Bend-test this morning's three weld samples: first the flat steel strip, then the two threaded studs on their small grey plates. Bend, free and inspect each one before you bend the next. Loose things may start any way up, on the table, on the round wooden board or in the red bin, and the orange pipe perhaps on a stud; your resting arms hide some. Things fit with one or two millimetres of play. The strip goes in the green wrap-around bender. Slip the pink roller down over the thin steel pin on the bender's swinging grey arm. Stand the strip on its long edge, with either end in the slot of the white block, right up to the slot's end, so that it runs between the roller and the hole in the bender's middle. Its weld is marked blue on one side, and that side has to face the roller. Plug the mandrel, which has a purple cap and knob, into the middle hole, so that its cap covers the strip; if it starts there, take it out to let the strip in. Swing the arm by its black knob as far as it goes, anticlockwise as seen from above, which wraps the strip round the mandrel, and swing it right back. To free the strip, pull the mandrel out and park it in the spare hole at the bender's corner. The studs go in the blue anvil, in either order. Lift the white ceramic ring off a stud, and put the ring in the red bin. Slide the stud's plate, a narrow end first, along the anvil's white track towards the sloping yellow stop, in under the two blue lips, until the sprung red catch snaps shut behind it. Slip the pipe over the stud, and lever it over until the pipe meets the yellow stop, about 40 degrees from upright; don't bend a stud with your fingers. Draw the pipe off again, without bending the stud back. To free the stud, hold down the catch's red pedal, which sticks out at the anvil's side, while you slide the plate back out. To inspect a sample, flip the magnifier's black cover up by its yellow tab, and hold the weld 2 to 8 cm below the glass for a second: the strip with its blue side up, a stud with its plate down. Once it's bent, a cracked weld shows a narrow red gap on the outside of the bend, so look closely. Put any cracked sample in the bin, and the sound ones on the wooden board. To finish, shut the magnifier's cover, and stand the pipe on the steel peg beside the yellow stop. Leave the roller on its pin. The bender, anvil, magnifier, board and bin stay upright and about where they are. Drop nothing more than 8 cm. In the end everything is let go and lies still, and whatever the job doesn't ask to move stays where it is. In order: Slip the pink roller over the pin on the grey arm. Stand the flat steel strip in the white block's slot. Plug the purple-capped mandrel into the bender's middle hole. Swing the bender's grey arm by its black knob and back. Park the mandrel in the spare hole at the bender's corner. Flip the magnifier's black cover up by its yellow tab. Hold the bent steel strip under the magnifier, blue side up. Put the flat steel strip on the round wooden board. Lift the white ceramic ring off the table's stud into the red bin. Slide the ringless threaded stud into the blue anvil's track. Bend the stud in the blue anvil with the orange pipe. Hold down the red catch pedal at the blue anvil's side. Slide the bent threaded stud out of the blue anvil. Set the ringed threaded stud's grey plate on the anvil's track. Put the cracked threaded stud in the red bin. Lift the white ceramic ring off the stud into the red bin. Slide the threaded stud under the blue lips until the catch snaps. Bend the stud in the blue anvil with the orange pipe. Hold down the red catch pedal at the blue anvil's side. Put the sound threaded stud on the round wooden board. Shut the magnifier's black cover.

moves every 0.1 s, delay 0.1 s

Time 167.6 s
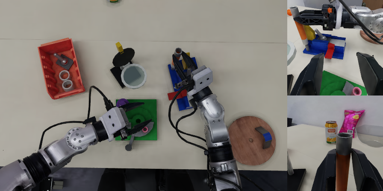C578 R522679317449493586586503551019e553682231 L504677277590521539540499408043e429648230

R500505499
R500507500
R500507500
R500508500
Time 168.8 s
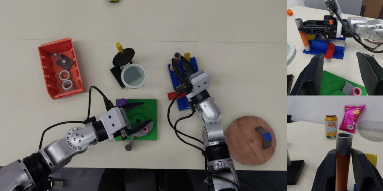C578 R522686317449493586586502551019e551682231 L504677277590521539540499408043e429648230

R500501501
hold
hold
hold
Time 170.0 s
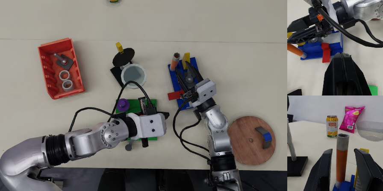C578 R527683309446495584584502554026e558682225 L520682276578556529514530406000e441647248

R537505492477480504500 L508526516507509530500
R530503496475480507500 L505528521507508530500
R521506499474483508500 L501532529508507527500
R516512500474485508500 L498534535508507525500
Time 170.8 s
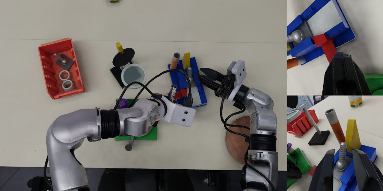C578 R538690306417522552556542571022e570671237 L524702289546585526474541412000e463644261

R501507498496499500500 L498502513504501503500
R502502500 L499497509503500502500
R503499501 L501496506
R503498501 L501496506
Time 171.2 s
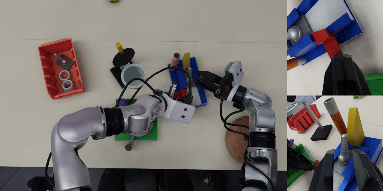C578 R538692305417524550555545570022e569670238 L524704291544586526472541413000e465644262

R502498501 L500496506
R502498501 L500496506
R502498501 L500496504
R502498501 L500498503
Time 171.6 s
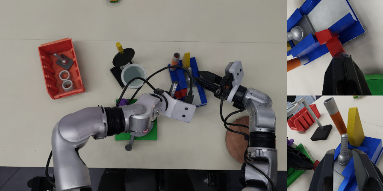C578 R538692305417524550555545570022e569670238 L524703292544586528472542414000e465644262

R502499501
hold
hold
hold
hold
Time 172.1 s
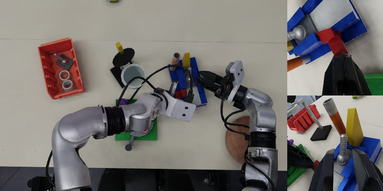C578 R538692306417524550555545570022e569670238 L524703292543586528472543414000e465644262

R494502503500502500500 L498503502
R489505506 L497506503501499499500
R487505506500503500500 L497507503
R489507505 L497508501
R490507504 L497507501
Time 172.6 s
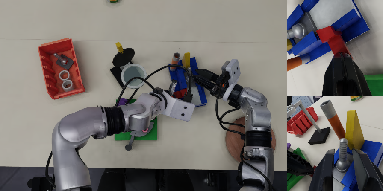C578 R535693308419523553557545568022e567671239 L523704293544585529472544415000e465645262

R491508503 L498507500
R493507503 L499508499
R494506502 L499509499
R495505501 L499510498
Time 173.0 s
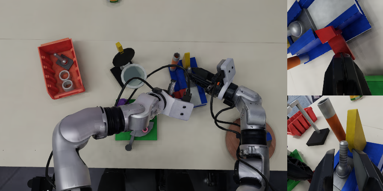C578 R533694309419523554558545568022e566671240 L523706294544585530473544415000e465646261

R495504501 L499510498
R496503500500499499478 L500507498
R496503500500499499478 L500505498
R497503499500499499490 L499505497
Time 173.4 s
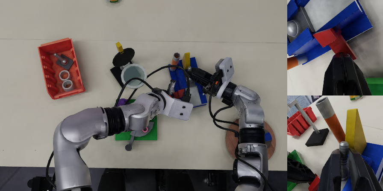C578 R532694310419523554558545568011e565671240 L523707294544584530473545415000e465647261

R497503499500499499490 L499506497
R497503498500499499490 L499506497
R497503498 L499506497
R497503498 L499506496
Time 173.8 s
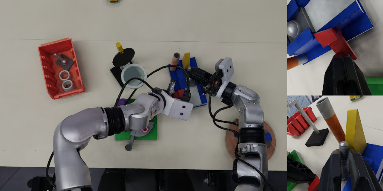C578 R532694310419523554558544569010e565671240 L523707294544584530473545415000e465647261

R498503499 L499505496
R498502499 L499506496
R498502499 L499506496
R498502499 L499505496
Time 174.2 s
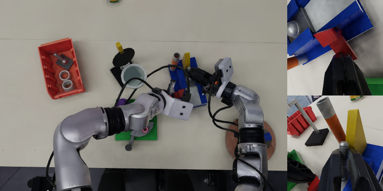C578 R532695310419523554558544569010e565671240 L523707294544584530473545415000e465647261

R499502499 L499506496
R499502499 L499506496
R500502492 L499506497
R502501486 L499506496
R503501480 L499506496
R504501479 L499506496
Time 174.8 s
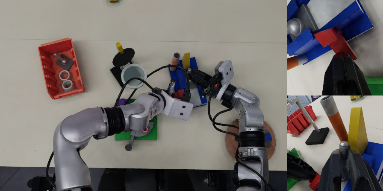C578 R533694307419523554559542569011e566673237 L523707294544584530473545415000e465647261

R504501479 L499506496
R504501479 L499506496
R504501479 L499506496
R504501480 L499506496
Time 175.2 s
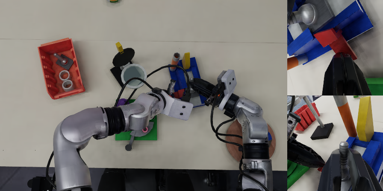C578 R534695300419523554559542569011e569675230 L523707294544584530473545415000e465647261

R504501481 L499505496
R504501484 L499506496
R504501488 L499506496
R505501492 L499506496
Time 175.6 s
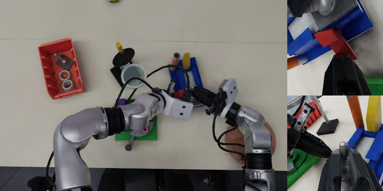C578 R534695295418523553557543570011e570676225 L523707294544584530473545415000e465647261

R505501496 L499506496
R505502498 L499506496
R505502498 L501488491
R505502499 L503471485
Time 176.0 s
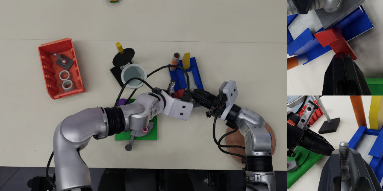C578 R534695294418523553557543570011e571676224 L522706294543585531473545415000e465645261

R505502499 L506456480
R504502499 L507452480
R503490498 L488450484495497490500
R503479497 L470447488493495480500
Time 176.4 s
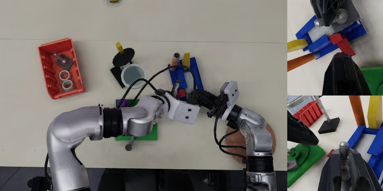C578 R535694294419524553558544568011e571676224 L523690289545584530474545414000e459638260

R483475496501501494490 L461444499493492473500
R464473499506502489490 L468445502492493470500
R446481501512503486490 L467445513493492470500e460502465
R438489504517504485490 L464445519494491469500
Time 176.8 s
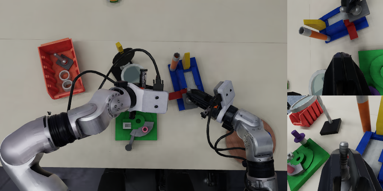C578 R526689292424532556564537567011e569677224 L507672292565570531500540408000e441634250

R434496505517500485490 L459446524496490469500
R434501503514496486490 L457446526498491468500
R439505508508494498490 L457454525498491467500
R446507514504494509490 L455460525498490467500
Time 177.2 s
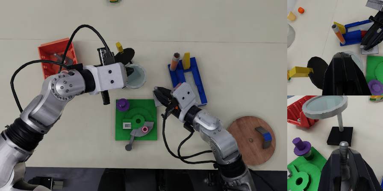C578 R503690294426534558566519573011e559681228 L492656302581546536524530408000e434635242

R466503521502497517490 L456471523497487469500
R482497523502500521490 L458480522498485470500
R493492521502502520490 L464496517497483473500
R497488519503502518490 L470506515498481476500
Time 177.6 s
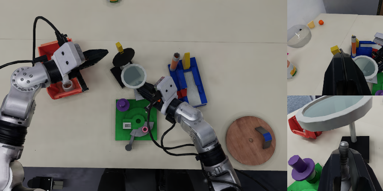C578 R495694301421520558561533572011e551681232 L478651310585521549547512413000e432639239

R498487514504501513490 L480512511498482482500
R497488510504501509490 L485512509499484486500
R496488505504500506490 L492508505500489491500
R495487503504499504490 L495505503501492493500
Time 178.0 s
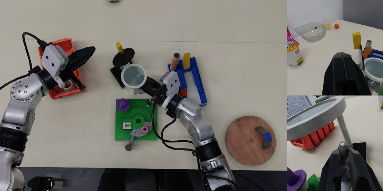C578 R496694304421511560559539571011e549681233 L472658313576510564564500423000e431644236

R494487502504499502490 L497500501501496496500
R494487502504499502490 L498498500501498497500
R494488502504499502490 L498497500
R495490501503499501490 L498497500
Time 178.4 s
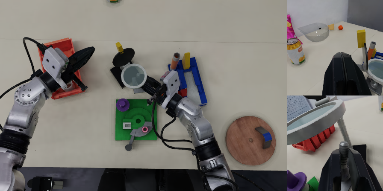C578 R495692305420509560558539572011e549681233 L472658314575508566566500425000e430645236

R497494500 L498498500
R498497499 L498498500
L498498500
hold
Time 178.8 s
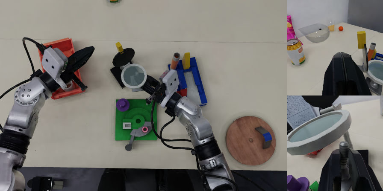C578 R495690305420507559557538573011e548681234 L471658314574507567567499426000e430645236

hold
hold
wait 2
R506499489501505496490 L507501506
R512498478501509491490 L515501512
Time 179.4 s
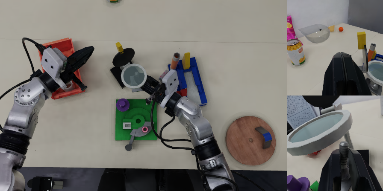C578 R495690304421509561559538571011e549682230 L472658314574506567567499426000e431646237

R522494466502515488490 L521502517
R530491463503518487490 L520507517
R543490461503523491490 L519508516
R552489462504526494490 L519507516500501502500
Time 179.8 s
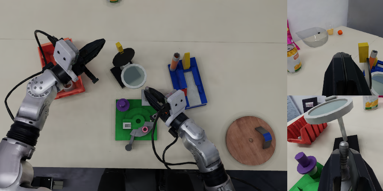C578 R506690291438519576578529556011e553684214 L480657319574505567567498426000e434648241

R560491466503527498490 L517509510
R563489470504527501490 L516510503
R567492474503526504490 L510507499
R569495475503525505490 L508504498
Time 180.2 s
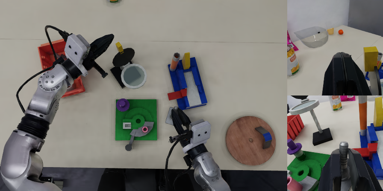C578 R527690278466519592592529528011e555681192 L484659322574505567567499426000e437649244

R570498476501523506490 L511499491
R571502475498522506490 L516493484
R571507477495519506490 L521492477
R572512478493517506490 L521492475
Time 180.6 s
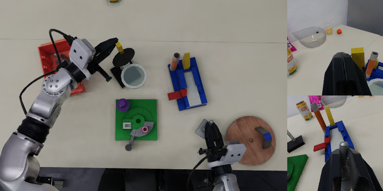C578 R550690270489518598593537503011e555674180 L487658318574507567568500426000e435648242

R568519487493508504490 L523494474
R566524495494500503490 L523497474
R545523498495499501490 L522501474
R526520494496502501490 L521503474
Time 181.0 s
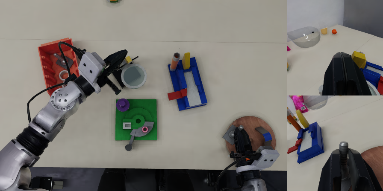C578 R570696269491522597591541499011e560672180 L493658309574507567567499426000e432647238

R511515492497502500490 L520507475
R508511493498502498490 L519511476
R506509494498501498490 L518516478
R505507494498501498490 L517519479e501517495
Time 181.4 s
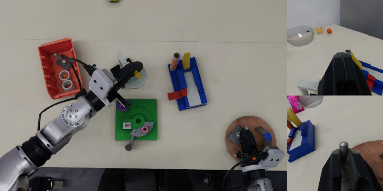C578 R571699268491523597590543498011e561672181 L498661301574506567568498426000e431649236

R505506494497501498490 L516522481e503520495
R505505494498501498490 L514522483
R505505494498501498490 L511518488
R505505494498501498490 L510519489
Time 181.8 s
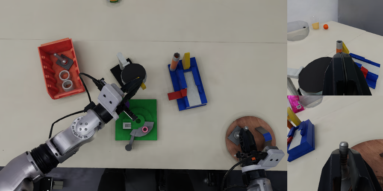C578 R571699268491523597590543498011e561672181 L502668296574506567567498426000e432654234

R505504495 L508516492
R504502497 L505512495
R503501498 L504507496
L504505496
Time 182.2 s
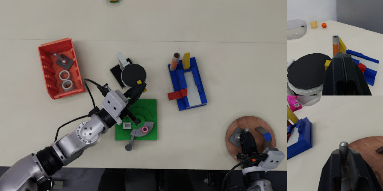C578 R572700267492525597591542497011e561672181 L503672295574505567567499426000e433657233

L504504496
L504504496
L504504496
L504503496
L503502497
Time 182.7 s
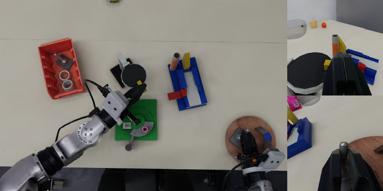C578 R572700267492525597591541497011e561672181 L503672294574505567567499426000e433657233

L503502498
L502502498
L501502499
hold
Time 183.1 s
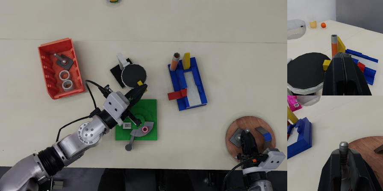C578 R572700267492525597591541497011e561672181 L503672294574505567567500426000e433657233

hold
R500500500500500500514 L500498500
R500500500500500500513 L500494500
R503493496500500500510 L498486500
R505487492 L496478502
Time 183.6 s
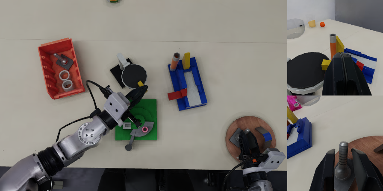C578 R573700266493525597591541496022e561671180 L504672293575507566566500425000e432656233

R506481489 L494471503501499498540
R505479490 L494468503501499498540
R503474493 L492470503501499498534
R500470496 L491472504501500498515
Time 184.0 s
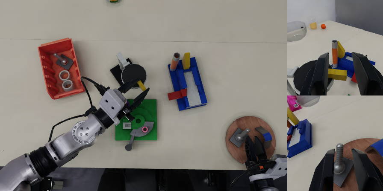C578 R575694262493526596591540496022e563666176 L501664294574507566567500425040e430651233

R498468499 L492478504
R497469501 L494482504
R497476502500500501523 L497488503
R498483501500500501523 L498491503
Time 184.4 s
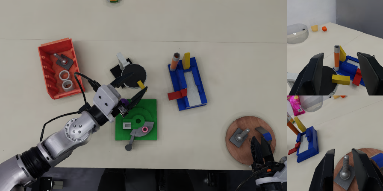C578 R575684262493525596592540496032e564662174 L499660294575507566566499425044e429647232

R499491500500500501512 L498492503
R500496500 L498492503
L498492503
L498492503
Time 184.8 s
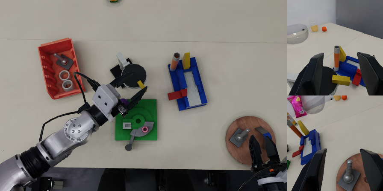C578 R574682262493525597591540497044e565661173 L499659294575507566566499425044e429647232

L499494502
L499497501
L499498501
hold
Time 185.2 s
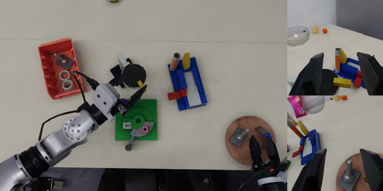C578 R574682262493525597591541496044e565661173 L499658295575506566566499425044e429647232

hold
hold
hold
hold
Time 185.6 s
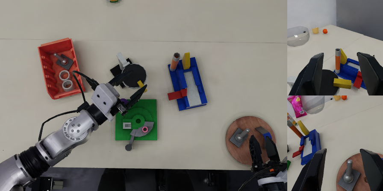C578 R574682262493525596591541496044e565661173 L499658295575506566566499425044e429646232

hold
hold
hold
hold
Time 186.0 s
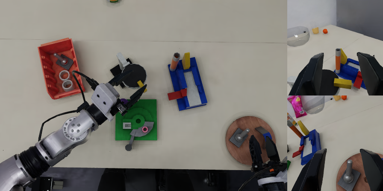C578 R574682262493525596591541496044e565661173 L499658295575506566566499425044e429646232

hold
hold
hold
hold
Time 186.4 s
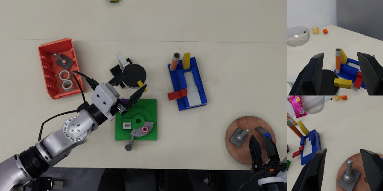C578 R574682262493525596591541496044e565661173 L499658295575506566566499425044e429646232

done
